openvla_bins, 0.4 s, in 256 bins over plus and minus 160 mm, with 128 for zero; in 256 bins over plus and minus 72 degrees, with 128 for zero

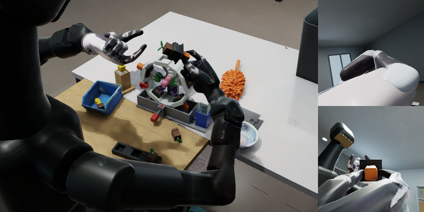R 69 -139 889, -66 -49 -57, 2 -77 64, 19, tips -14 92 166, -12 129 173, -20 99 121, -39 101 117, -57 106 111. L -43 -167 796, 89 -37 -26, 17 81 -56, 39, tips 8 96 165, 7 155 176, 24 114 117, 31 107 108, 55 106 110. Camera 834, -2 -76 -65

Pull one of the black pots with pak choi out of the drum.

172 137 171 107 178 112 0 128 128 128 128 128 128 128 128 128 128 128 128 128 128 128 130 119 204 78 109 126 137 128 128 128 128 128 128 128 128 128 128 128 128 128 128 128
